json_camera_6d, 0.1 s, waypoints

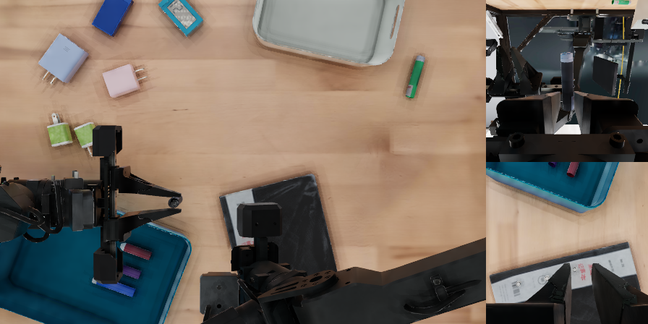R -6 139 731, -37 -3 93, 0 -100 -3, 16. L -87 49 690, 100 0 4, 0 -100 -4, 14. Camera 858, 1 4 -100
{"right": {"position": [-0.006, 0.139, 0.731], "rotation": [-0.929, 0.010, -0.370, 0.001, -1.000, -0.030], "gripper": 0.016}, "left": {"position": [-0.087, 0.049, 0.690], "rotation": [-0.036, -0.045, 0.998, 0.003, -0.999, -0.045], "gripper": 0.014}}

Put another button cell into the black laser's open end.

{"right": {"position": [0.016, 0.180, 0.771], "rotation": [-0.933, 0.009, -0.361, 0.001, -1.000, -0.027], "gripper": 0.016}, "left": {"position": [-0.087, 0.050, 0.690], "rotation": [-0.047, -0.049, 0.998, 0.009, -0.999, -0.049], "gripper": 0.000}}
